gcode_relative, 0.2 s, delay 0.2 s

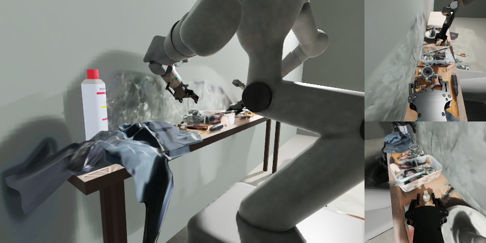R 268 -252 32, 32 80 -51, 93 -37 0, 40. L 311 61 126, 16 -80 -57, -98 -20 0, 69. Camera -275 787 200, 64 -75 -18, -76 -65 0

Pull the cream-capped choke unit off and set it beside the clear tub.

T1 G91 G1 X-2.1 Y-4.2 Z10.3 A0.0 B0.0 C0.0 S40.6
T2 G91 G1 X0.0 Y0.0 Z0.0 A0.0 B0.0 C0.0 S70.3
